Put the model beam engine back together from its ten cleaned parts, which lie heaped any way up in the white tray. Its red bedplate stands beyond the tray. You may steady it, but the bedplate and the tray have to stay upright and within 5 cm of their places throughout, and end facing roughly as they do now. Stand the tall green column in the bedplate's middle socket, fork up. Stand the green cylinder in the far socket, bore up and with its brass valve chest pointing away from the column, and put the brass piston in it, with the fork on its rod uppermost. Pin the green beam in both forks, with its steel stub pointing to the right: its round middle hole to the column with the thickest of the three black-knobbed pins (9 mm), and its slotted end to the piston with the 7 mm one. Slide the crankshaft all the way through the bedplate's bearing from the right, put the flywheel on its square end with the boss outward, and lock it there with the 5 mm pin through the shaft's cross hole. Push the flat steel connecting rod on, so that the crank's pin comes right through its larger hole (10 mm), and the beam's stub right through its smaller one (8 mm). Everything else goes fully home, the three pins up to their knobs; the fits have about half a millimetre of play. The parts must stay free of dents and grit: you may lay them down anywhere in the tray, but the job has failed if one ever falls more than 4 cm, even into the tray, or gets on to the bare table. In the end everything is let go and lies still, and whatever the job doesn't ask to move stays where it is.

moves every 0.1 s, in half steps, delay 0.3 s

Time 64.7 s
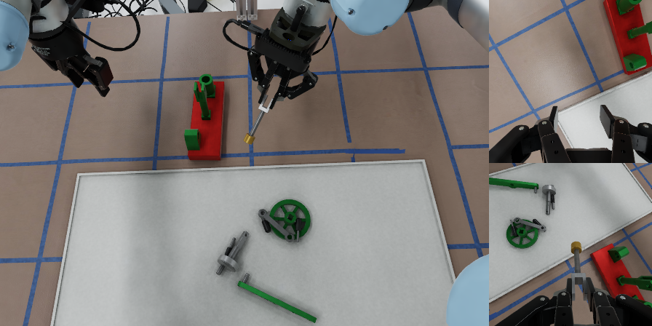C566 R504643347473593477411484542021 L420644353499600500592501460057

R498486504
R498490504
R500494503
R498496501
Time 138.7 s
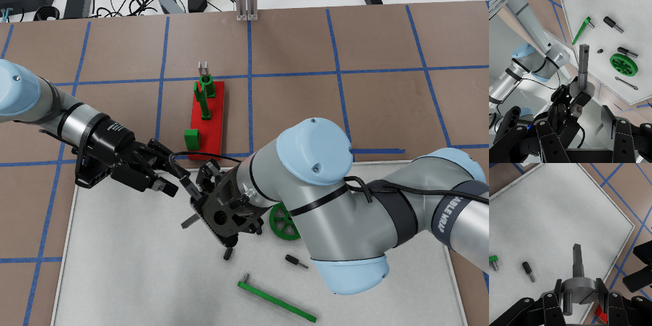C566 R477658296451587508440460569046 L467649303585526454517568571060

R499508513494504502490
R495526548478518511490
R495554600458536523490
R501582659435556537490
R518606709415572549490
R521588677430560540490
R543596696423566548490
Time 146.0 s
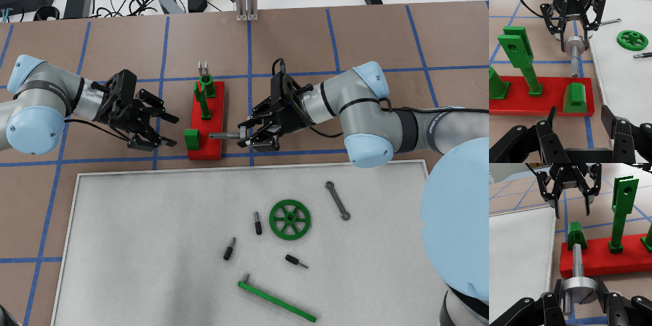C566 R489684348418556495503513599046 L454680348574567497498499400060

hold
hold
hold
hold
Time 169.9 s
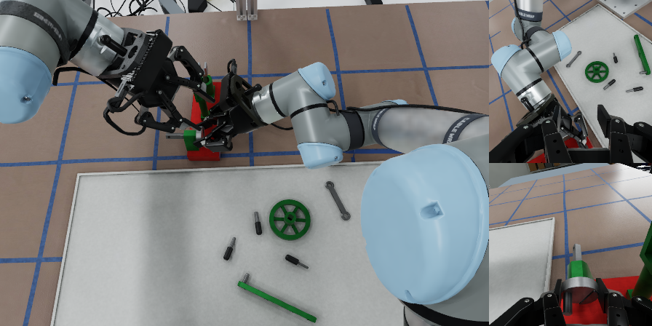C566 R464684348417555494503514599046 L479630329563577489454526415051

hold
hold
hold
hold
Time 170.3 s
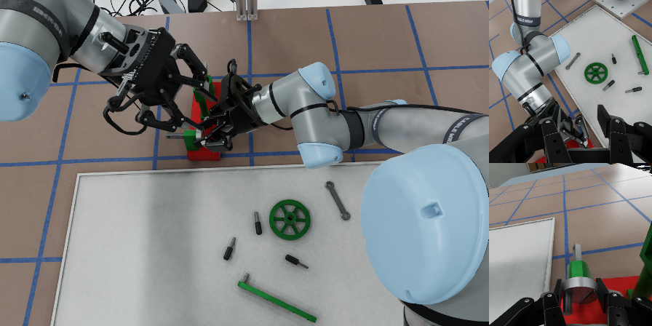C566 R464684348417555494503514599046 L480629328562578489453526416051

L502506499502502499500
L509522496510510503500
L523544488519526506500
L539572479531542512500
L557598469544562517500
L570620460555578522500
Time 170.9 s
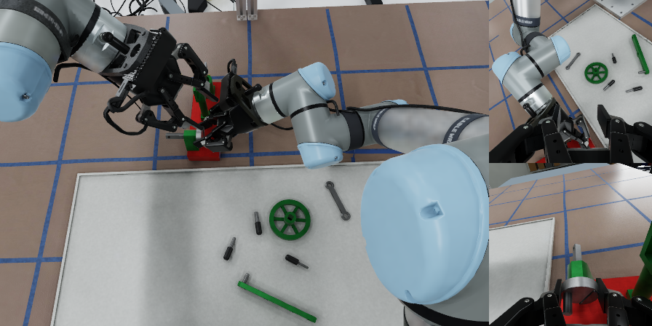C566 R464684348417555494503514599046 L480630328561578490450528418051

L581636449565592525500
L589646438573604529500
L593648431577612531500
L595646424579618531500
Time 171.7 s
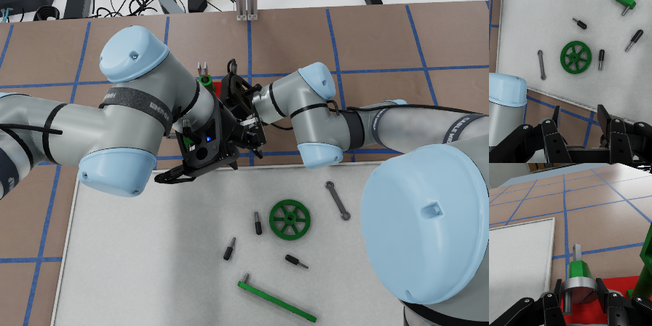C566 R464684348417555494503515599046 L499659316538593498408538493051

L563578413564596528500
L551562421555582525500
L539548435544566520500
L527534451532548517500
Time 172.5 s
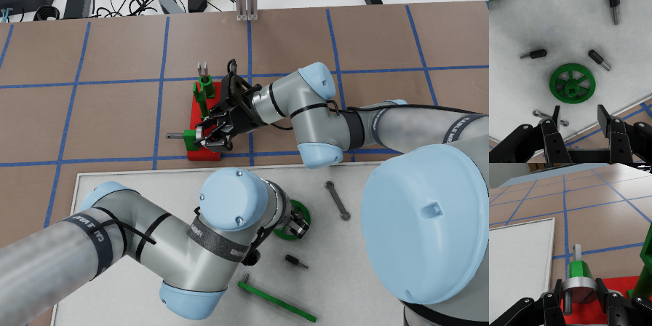C566 R464684348417555494503515599046 L514677298525594523428502570051

L500506497
L499506498
L499504498
L499504498
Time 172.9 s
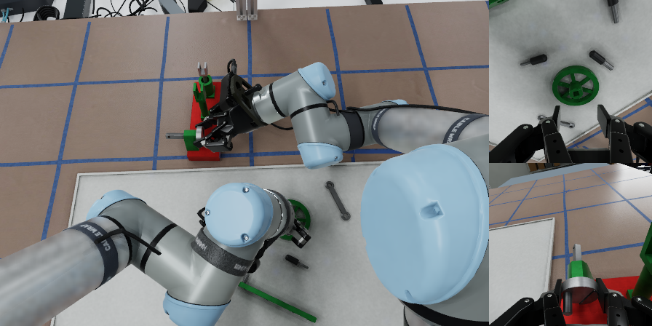C566 R464684348417555494503515599046 L514678297525594524431500572051

hold
hold
hold
hold
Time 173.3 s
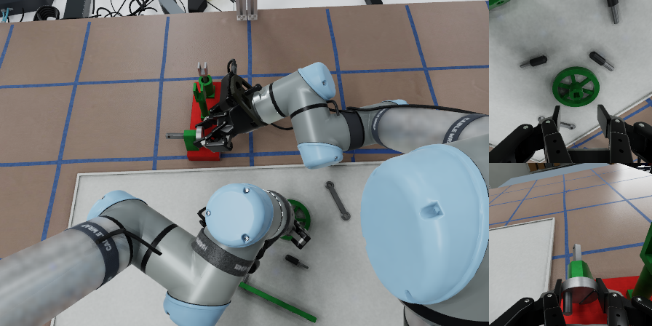C566 R464684348417555494503515599046 L514678297524594524431500572051

hold
L502510503500498500491
L506522505500498500491
L509528509500498500491
L510534510
L510536510
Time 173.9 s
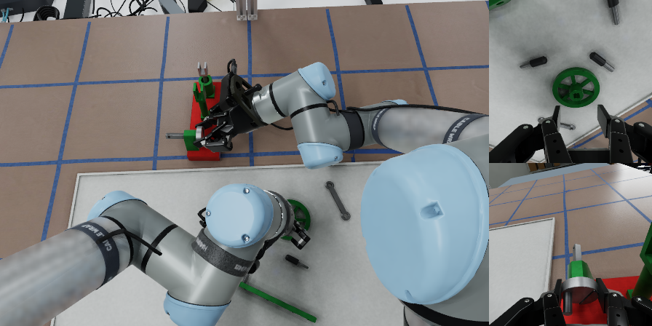C566 R464684348417555494503515599046 L514679297524594524431500572047

L511536512
L509528509
L509526509
L509524509
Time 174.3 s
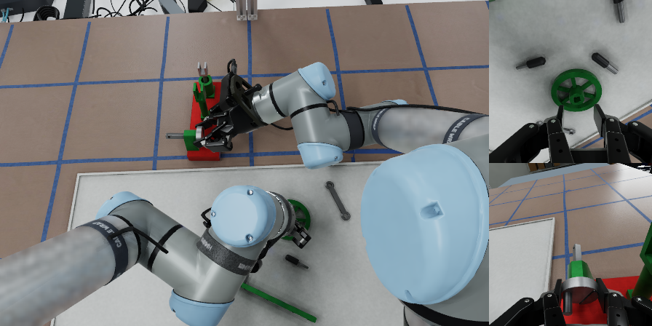C566 R464684348417555494503515599046 L515684298524594524430500572042

L509524509
L507524507
L507522507
L507520507
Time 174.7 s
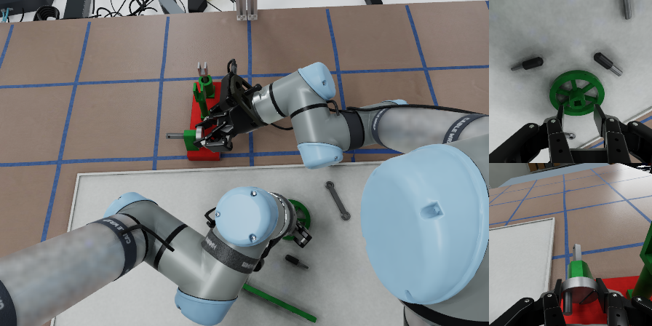C566 R464684348417555494503515599046 L516687299524594524430500572042

L506516505
L506514505
L506514505
L506512505
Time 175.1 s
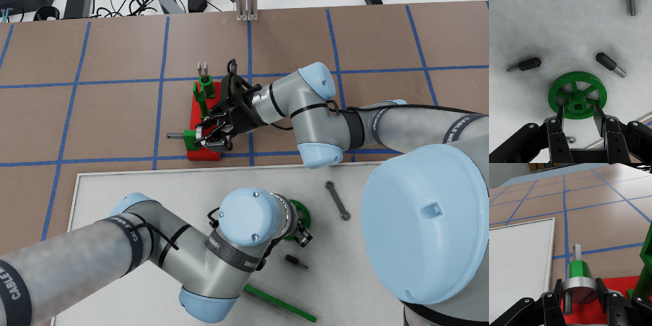C566 R464684348417555494503515599046 L517690299524594524430500572042

L504512505
L504510505
L504510505
L504508505
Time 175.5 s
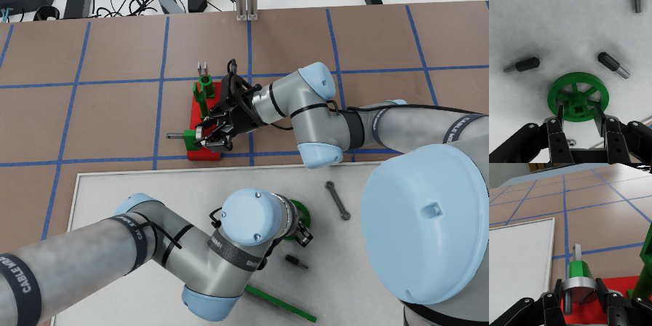C566 R464684348417555494503515599046 L517691300524594524430500572042

L504508505
L504508505
L502508503
L502506503
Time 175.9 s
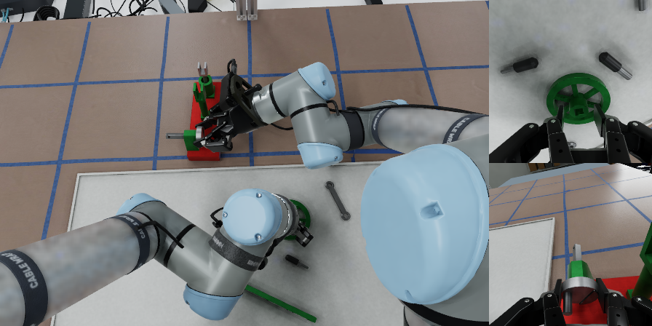C566 R464684348417555494503515599046 L517692300524594524430500572042

L502506503
L504506502
L505506504
L505506504
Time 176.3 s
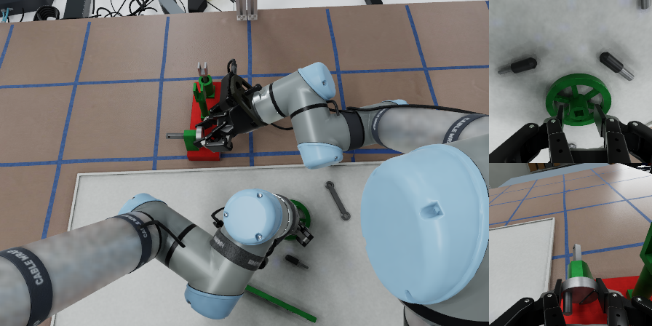C566 R464684348417555494503515599046 L517693300524594524430500572042

L504506505
L502506503
L502504503
hold
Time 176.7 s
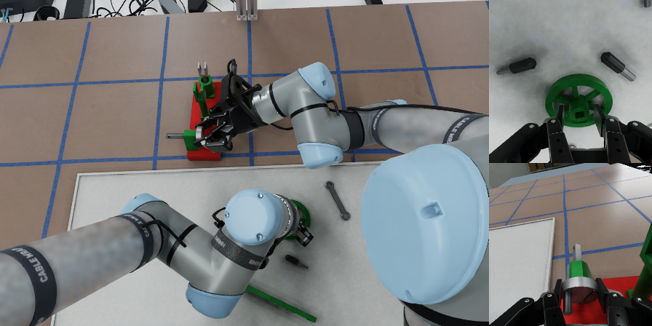C566 R464684348417555494503515599046 L518694300524594524430500572042

hold
hold
hold
L501498502500500500460
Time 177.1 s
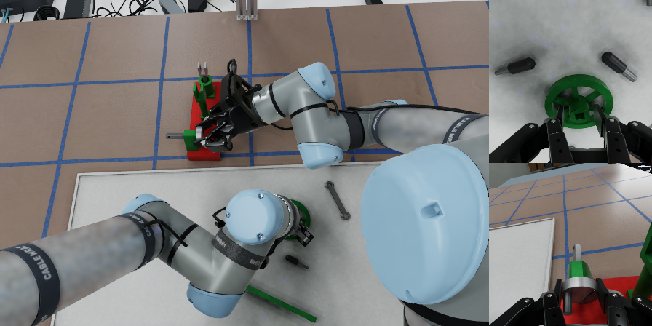C566 R464684348417555494503515599046 L518695301524594524430500572042

L500498500500500500460
L500500500500500500460
hold
L500500500500500500472
L500500500500500500474
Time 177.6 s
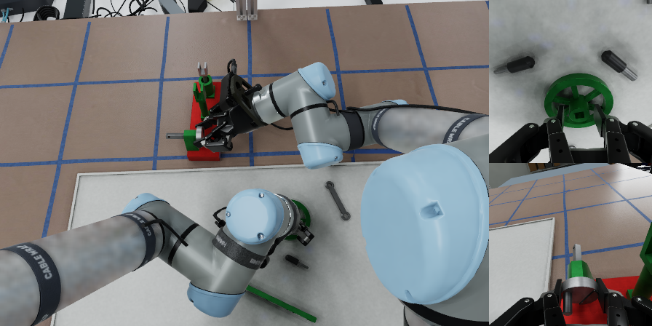C566 R464684348417555494503515599046 L518695301524594524430500572027

L500500500500500500474
L500500500500500500474
hold
hold
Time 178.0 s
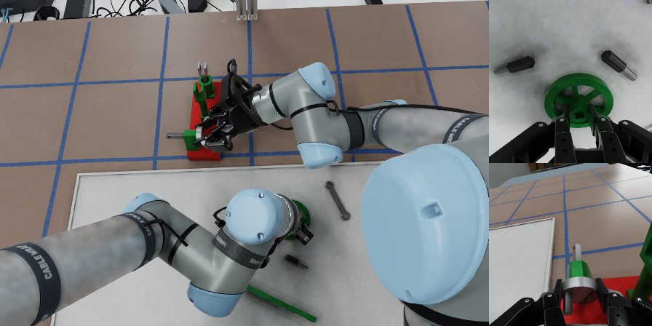C566 R464684348417555494503515599046 L518695301524594524430500572026

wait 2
L500490500
L500480500
L496454501
L492428506497498500490
L473402517490490497490
L452382530484484494490
L432368542475476493490
L417358550470470492490
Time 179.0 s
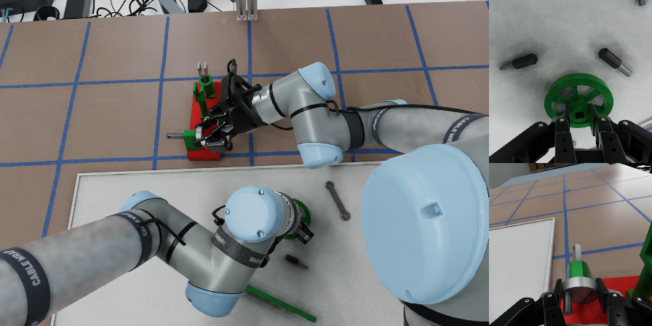C566 R464684348417555494503515599046 L517688301524594523429501571026

L407352555467466492490
L427386543474472492490
L424384545474472492490
L421380547471470491490
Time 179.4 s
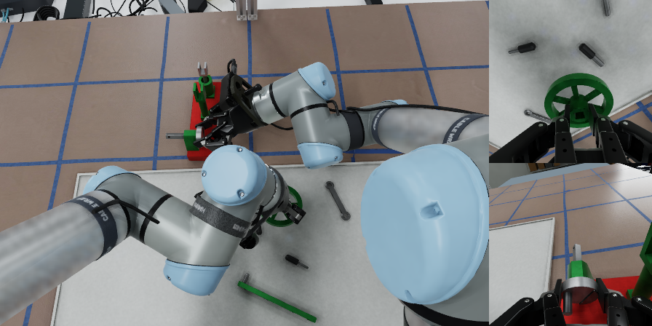C566 R464684348417555494503515599046 L508672307524596514422511562026

L413368553469468491490
L405358556466466490490
L426388544474472492490
L423384543474472492490
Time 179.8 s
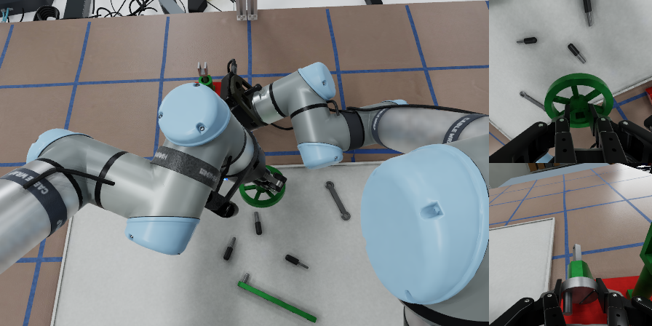C566 R464684348417555494503515599046 L498658313526596506416520550026

L445416530481480494490
L461442521488486497490
L478464514493492497490
L489480505
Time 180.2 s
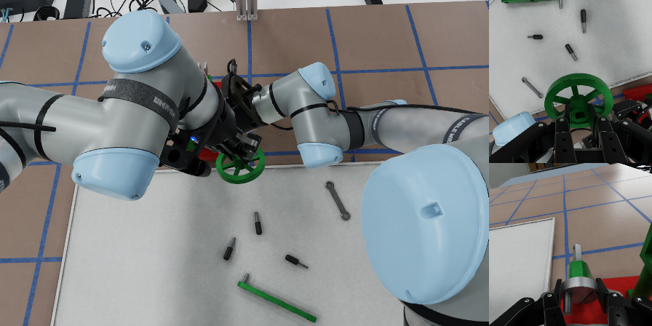C566 R464684348417555494503515599046 L490645318529596499411528537026

L495490504
L497494502
L498496501
hold
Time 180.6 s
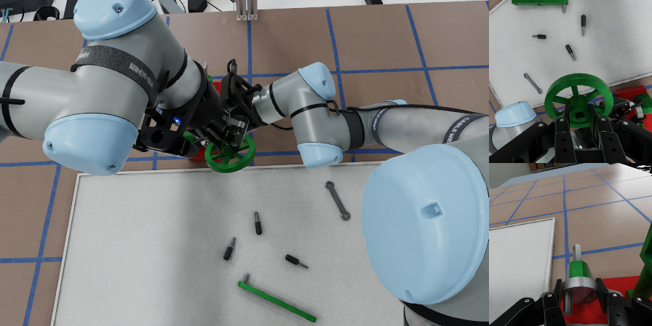C566 R464684348417555494503515599046 L488642319530595497411529535026

hold
hold
hold
hold
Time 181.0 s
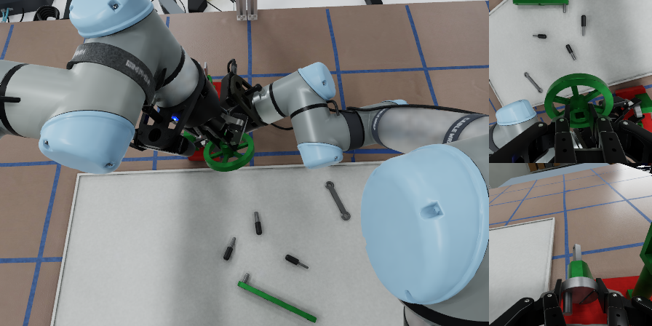C566 R464684348417555494503515599046 L487641319530595497411529534026

L494508505494494499490
L474526516479478495490
L443552534457454492490
L407576552428424485490
L369594572403396479490
L336602587380370473490
L307600598362352466490
L284590607351340462490
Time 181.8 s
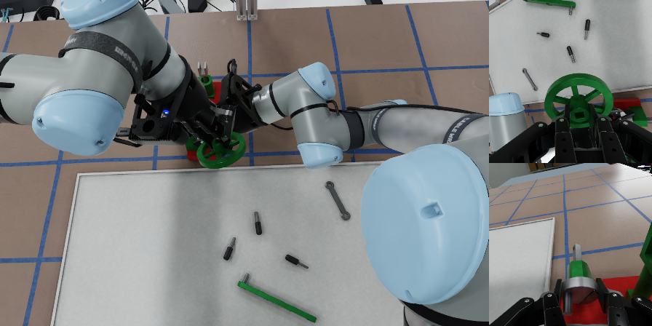C566 R464684348417555494503515599046 L480647324536592485408537508026

L329564584383374468490
L318554587382376467490
L313548586385382464490
L303544586386384461490
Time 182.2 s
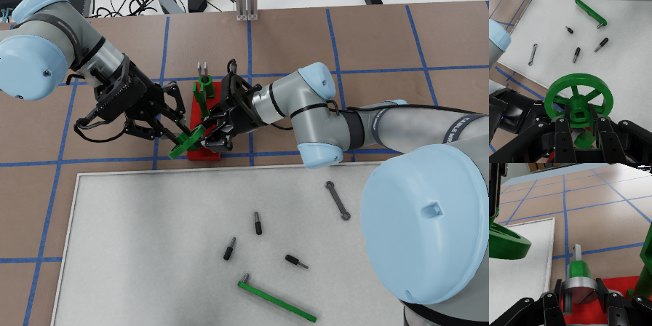C566 R464684348417555494503515599046 L457659335563571469431532434026

L311540577394394463490
L347532561418418468490
L393522540444446477490
L436514524467468485490
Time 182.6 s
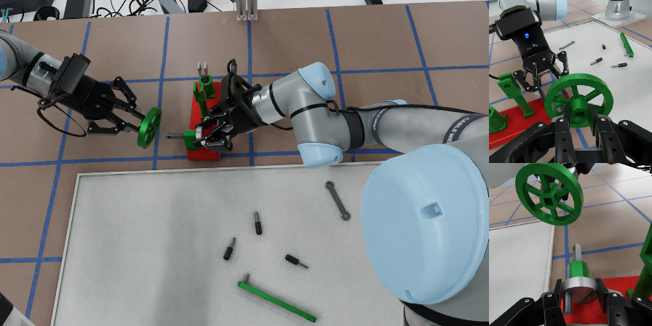C566 R464684348417555494503515599046 L433665347587545480480495402026

L467508512483484493490
L485504506492492496490
L492504503496496498490
L496502501
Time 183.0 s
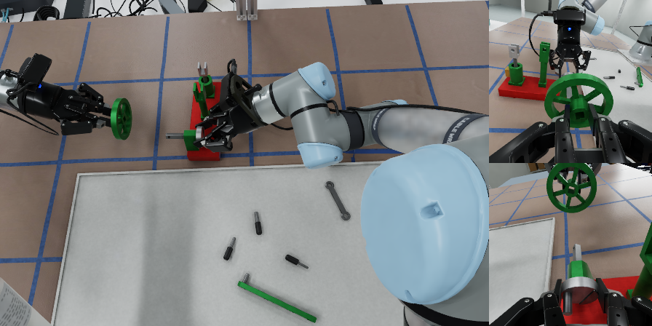C566 R464684348417555494503515599046 L423667350593535488496478402026

hold
hold
hold
hold
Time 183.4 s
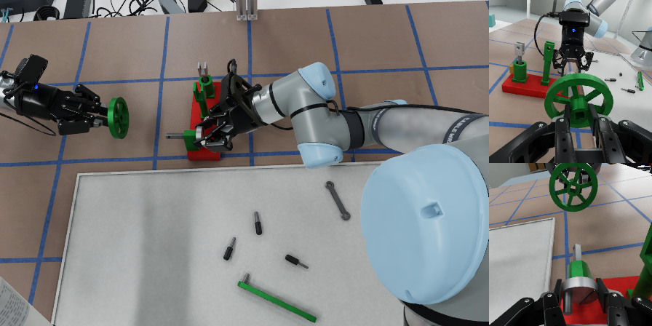C566 R464684348417555494503515599046 L422667351593534489497477403026

hold
L524524500
L574572496
L625616489
L638626482
L613600483
L575564485
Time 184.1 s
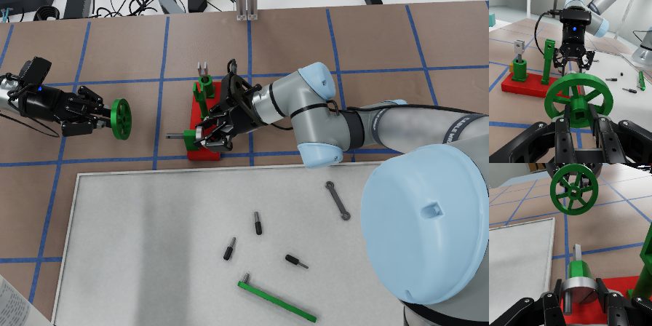C566 R464684348417555494503515599046 L429674350593534489497477403026

L543536491
L523518494
L512508496
L506504498
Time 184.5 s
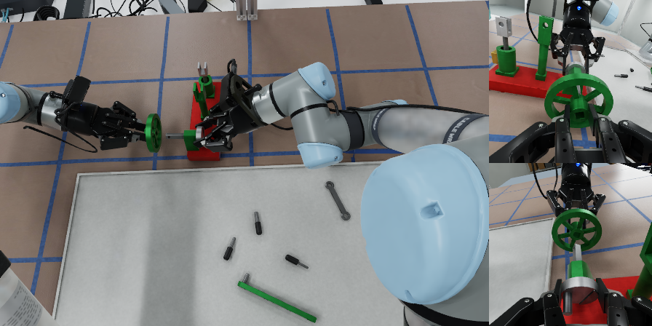C566 R464684348417555494503515599046 L439683349593534489497477403026

hold
hold
hold
hold
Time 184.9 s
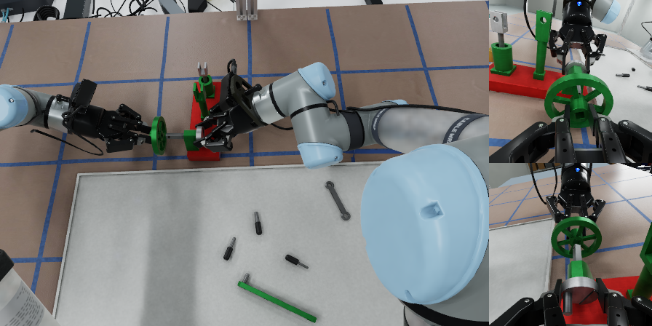C566 R464684348417555494503515599046 L441684348593534489497477403026

hold
L503500500497500500490
L510500500
L510500500
L513500501
L510500500
L510500500
L507500500
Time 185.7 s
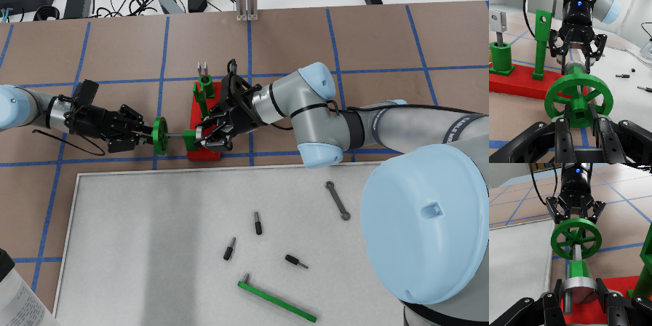C566 R464684348417555494503515599046 L442684348593534489497476403026

L507500500
L506500501
L504500499
L503500500
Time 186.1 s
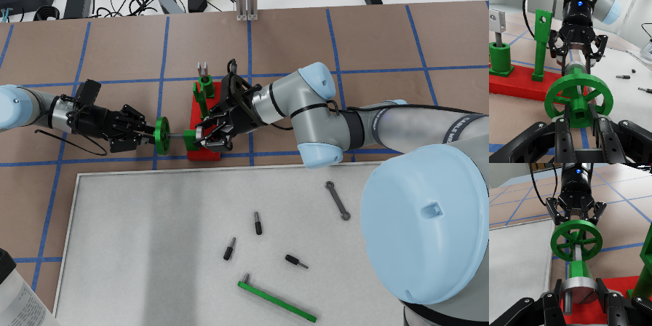C566 R464684348417555494503515599046 L443685348593534489497476403026

L503498500
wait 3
L502498499
L503498498
L504498499
L504498499
L504498499
L506498498
L507498500
L514498499
L500500500
hold
hold
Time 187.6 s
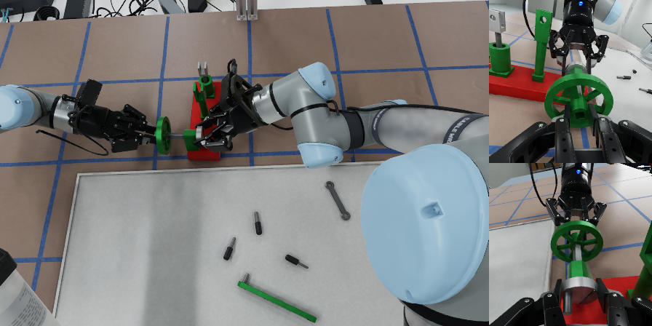C566 R464684348417555494503515599046 L443685349593534489497476403026

hold
L500500500
L501500502
hold
hold
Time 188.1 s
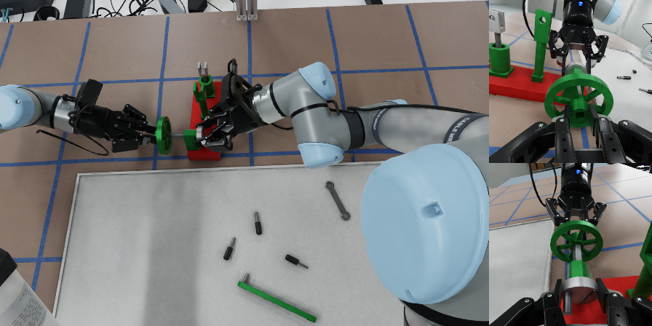C566 R464684348417555494503514599046 L443685349593534489497476403026

hold
hold
hold
hold
hold
hold
L503498500
L504498499
L504498499
L504498499
L504498499
L504498499
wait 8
L502498499
L499498498
L497498500
L496498498500500503490
L494498499
L492500499
L493498500
L496498501
L496498501
L498496501
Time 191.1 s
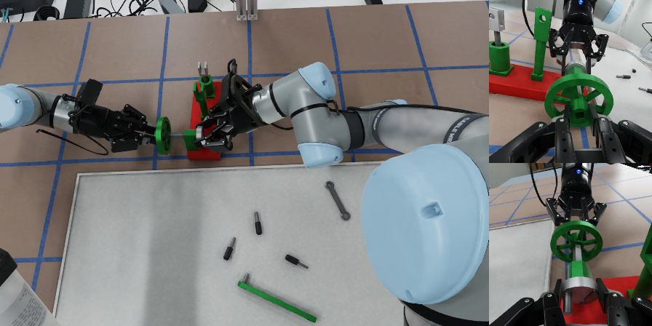C566 R464684348417555494503514599046 L443685348593535488497475403026

L498496501
hold
hold
hold
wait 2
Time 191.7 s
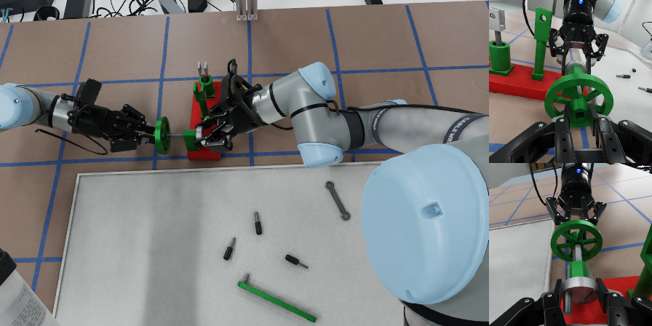C566 R464684348417555494503514599046 L442684349593535489497476403026

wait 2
L503500500
hold
L504500499
L504500499
L507500500
L504500499
L504502499
L503500500
hold
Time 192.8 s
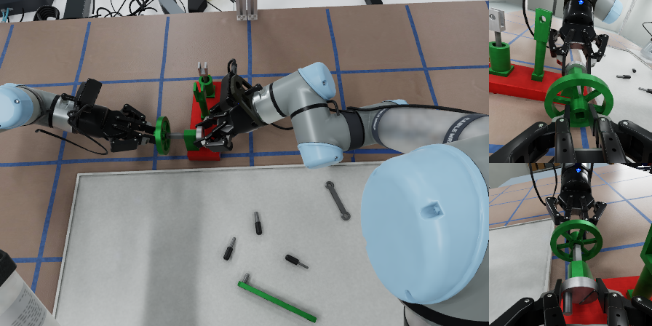C566 R464684348417555494503514599046 L443684348593535489498475403026

hold
L503498500
L502498499
hold
L502500499
L503500500
hold
L504500499
L504500499
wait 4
L502500499
L499500498
L497500500
L494498499
L493498500
L490498500
L490498500
L491500501
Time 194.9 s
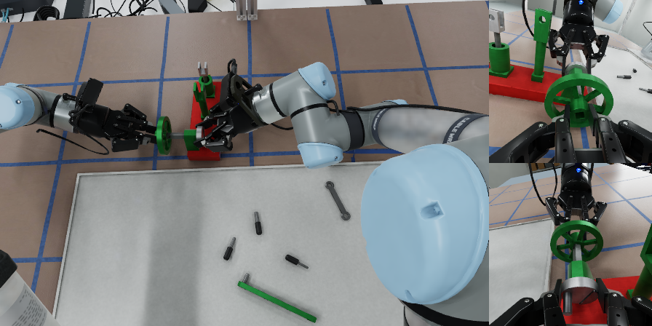C566 R464684348417555494503514599046 L443684348593535489497476403026

L494500502
L494500502
L494500502
L496500501
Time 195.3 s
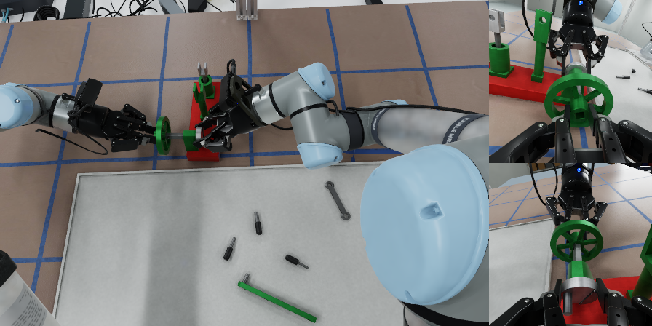C566 R463684348417555494503514599046 L443684348593535488497475403026

hold
hold
hold
hold
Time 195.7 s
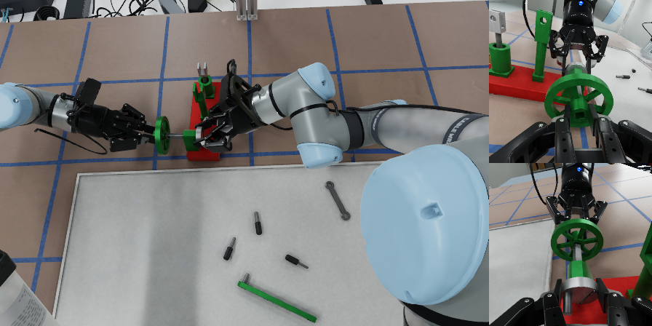C566 R463684348417555494503515599046 L442684348593535489497476403026

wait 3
L503502500
L504502499
L504502499
L504502499
L506502498
L506502498
L504502499
L504500499
hold
L502500499
